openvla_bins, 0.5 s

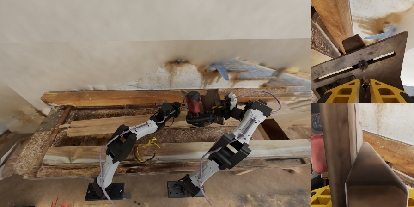R 354 18 717, -59 -31 75, 79 -42 45, 32. L 172 11 847, 70 -44 56, -6 -82 -57, 11. Camera 871, 0 -63 -78

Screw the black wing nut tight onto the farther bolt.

128 128 128 128 128 128 0 139 125 130 125 126 121 0
